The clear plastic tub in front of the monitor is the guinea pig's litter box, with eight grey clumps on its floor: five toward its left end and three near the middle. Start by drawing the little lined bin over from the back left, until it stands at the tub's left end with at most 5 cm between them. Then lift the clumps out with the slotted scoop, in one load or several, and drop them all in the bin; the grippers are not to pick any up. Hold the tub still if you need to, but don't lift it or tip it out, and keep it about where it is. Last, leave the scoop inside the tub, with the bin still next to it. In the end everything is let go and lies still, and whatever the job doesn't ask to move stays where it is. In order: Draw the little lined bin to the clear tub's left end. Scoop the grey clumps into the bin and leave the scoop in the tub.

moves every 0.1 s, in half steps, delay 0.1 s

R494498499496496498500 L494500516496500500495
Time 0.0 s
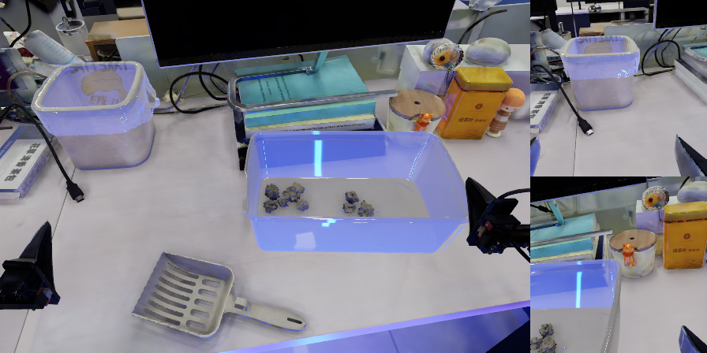C546 R574580321488512599598516510088 L430577303500506600600505500088

R486496499494494495500 L489500531490498499495
R470490495489486491500 L476488562486498499492
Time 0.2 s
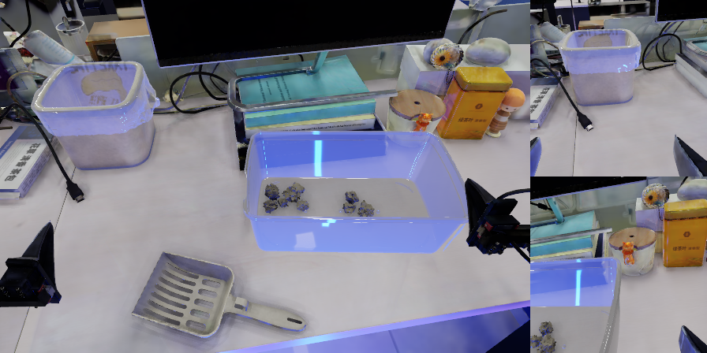C546 R574581321487514598598515511088 L429579305499511599600504500085

R460486494483480486500 L467476587482498500495
R455486492477476484500 L462472605480498500492
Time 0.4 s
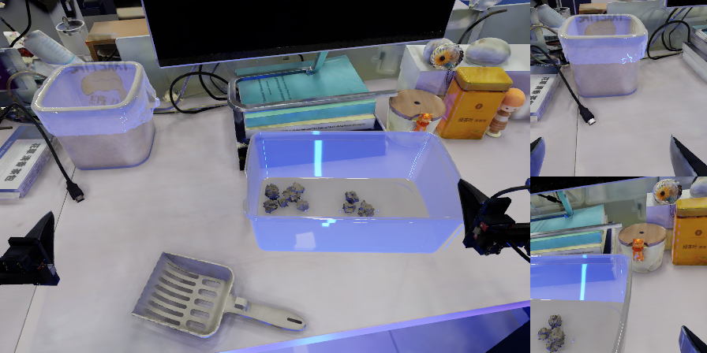C546 R571579321483518597598513515088 L427580311498521598600503501080

R451488489476474482500 L461476611478498500494
R449490489476474482500 L459484613474496499492
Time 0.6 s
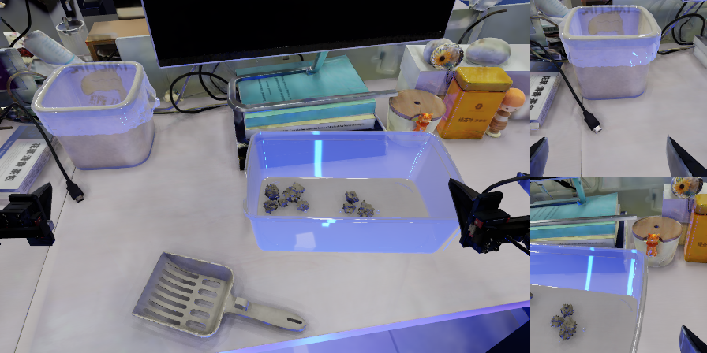C546 R566578320477526594597509522088 L423579321497529596600502502075

R451490489476474482500 L459490609470496499495
R453490489478474482500 L458498604466496499492
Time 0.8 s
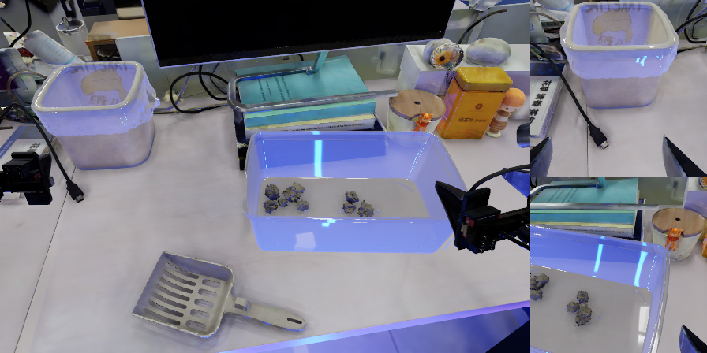C546 R561576319470535589595506529088 L419577333497538592600502503071

R451488489478472482500 L456504604464496498494
R451488487478472482500 L456506602464496498492
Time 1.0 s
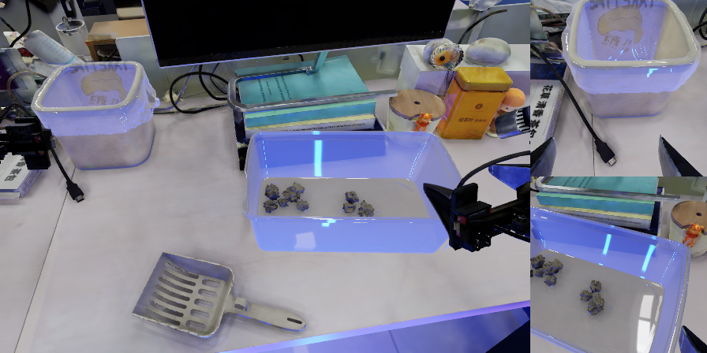C546 R557575318465543583593503537088 L415577344496548588600501504066

R451486487478474482500 L456506600462496498495
R453490487478474482500 L459506594464496498495
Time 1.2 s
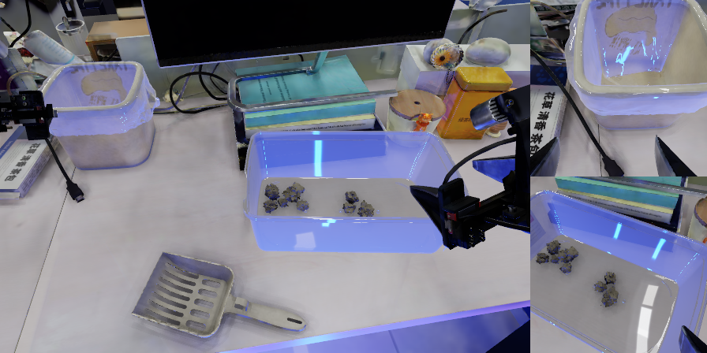C546 R552574318461552576589501545088 L411577355496558582600501505061

R457490488477476484500 L459506586464494498500
R467492489483482488500 L470506561472496499500
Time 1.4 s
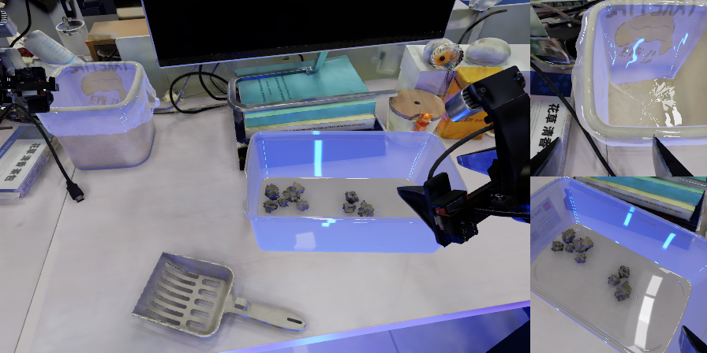C546 R547573317459559569585499552088 L408577366495566575600501506058

R477494490489486491500 L478506536478498500500
R489498493494492495500 L489504513488498499500
